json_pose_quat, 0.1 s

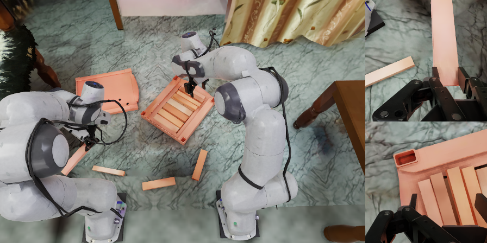R 569 -153 95, -23 -19 -95, -60 80 -1, 80. L 257 404 117, -43 35 -83, 60 80 2, 32. Camera -129 -30 1114, 46 -3 -89, -3 -100 2
{"right": {"position": [0.569, -0.153, 0.095], "rotation": [0.141, 0.312, -0.938, 0.054], "gripper": 0.080}, "left": {"position": [0.257, 0.404, 0.117], "rotation": [0.272, -0.297, -0.910, -0.101], "gripper": 0.032}}

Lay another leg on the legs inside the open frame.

{"right": {"position": [0.555, -0.181, 0.094], "rotation": [0.127, 0.259, -0.957, 0.032]}, "left": {"position": [0.285, 0.362, 0.116], "rotation": [0.291, -0.231, -0.925, -0.071], "gripper": 0.000}}
